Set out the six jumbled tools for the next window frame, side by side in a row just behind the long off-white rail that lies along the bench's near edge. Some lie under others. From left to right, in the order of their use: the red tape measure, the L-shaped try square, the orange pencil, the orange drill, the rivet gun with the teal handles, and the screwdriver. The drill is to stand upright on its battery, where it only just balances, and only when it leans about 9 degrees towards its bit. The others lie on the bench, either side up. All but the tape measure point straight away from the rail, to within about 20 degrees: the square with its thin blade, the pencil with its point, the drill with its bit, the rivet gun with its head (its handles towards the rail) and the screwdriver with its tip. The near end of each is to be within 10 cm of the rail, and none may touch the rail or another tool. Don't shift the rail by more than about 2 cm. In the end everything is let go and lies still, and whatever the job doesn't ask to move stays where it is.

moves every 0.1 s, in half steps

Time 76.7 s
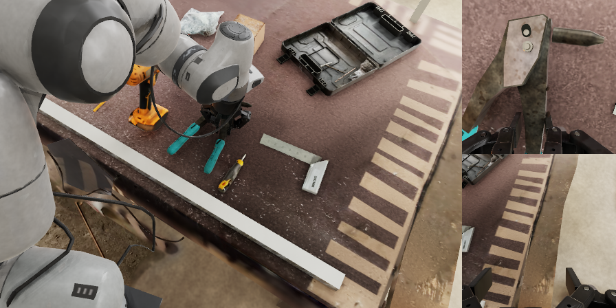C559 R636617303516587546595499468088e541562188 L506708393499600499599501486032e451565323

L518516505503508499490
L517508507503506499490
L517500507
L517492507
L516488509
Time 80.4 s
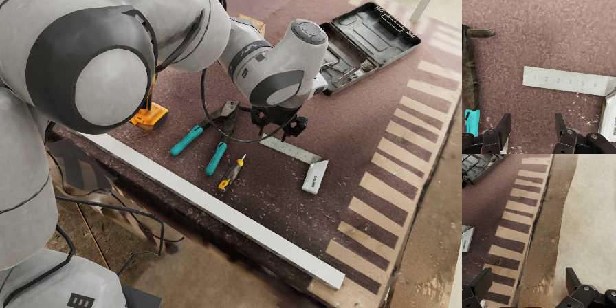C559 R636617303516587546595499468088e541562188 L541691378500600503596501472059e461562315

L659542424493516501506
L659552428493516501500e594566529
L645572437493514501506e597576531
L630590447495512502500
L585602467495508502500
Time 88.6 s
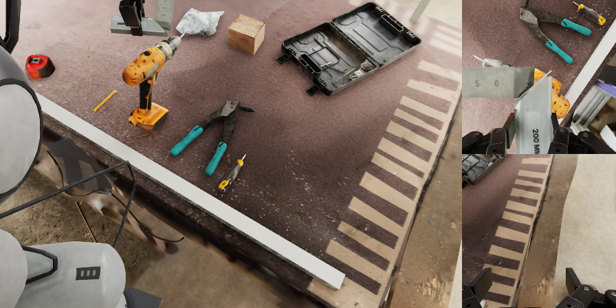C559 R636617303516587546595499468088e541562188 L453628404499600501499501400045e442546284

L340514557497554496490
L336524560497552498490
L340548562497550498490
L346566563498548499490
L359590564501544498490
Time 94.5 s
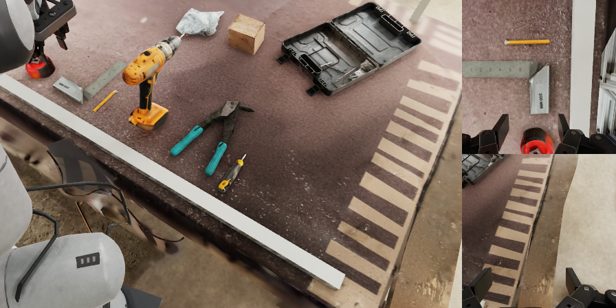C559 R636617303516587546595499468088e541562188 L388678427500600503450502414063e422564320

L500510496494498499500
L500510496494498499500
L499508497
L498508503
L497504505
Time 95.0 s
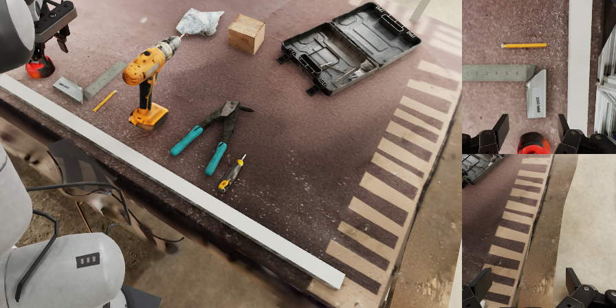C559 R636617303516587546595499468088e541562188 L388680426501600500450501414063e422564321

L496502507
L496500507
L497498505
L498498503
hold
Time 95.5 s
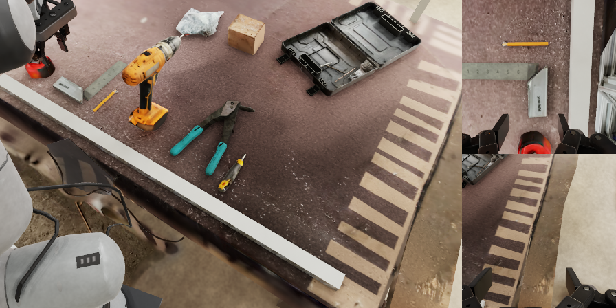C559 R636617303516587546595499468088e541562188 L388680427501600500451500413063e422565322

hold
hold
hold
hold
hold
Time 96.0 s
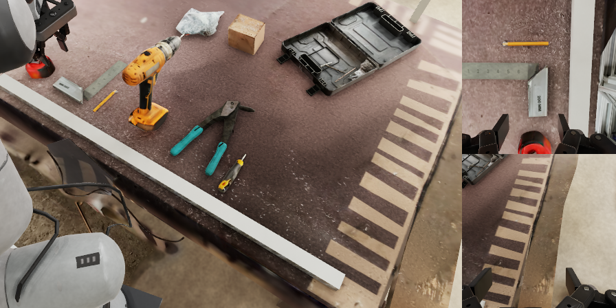C559 R636617303516587546595499468088e541562188 L388680427501600500451500413063e422565322

hold
hold
hold
hold
hold
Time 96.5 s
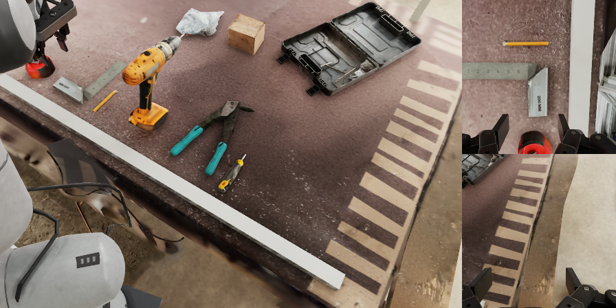C559 R636617303516587546595499468088e541562188 L388680427501600500451500413063e422565322

hold
hold
hold
hold
hold
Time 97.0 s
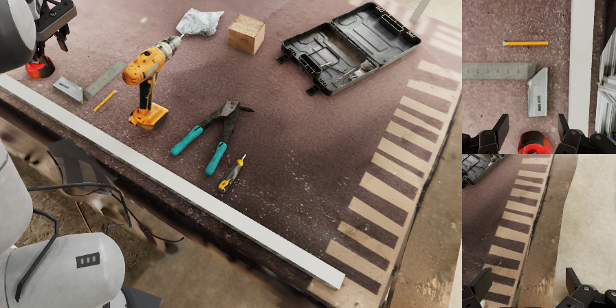C559 R636617303516587546595499468088e541562188 L388680427501600500450500413063e422565322

done
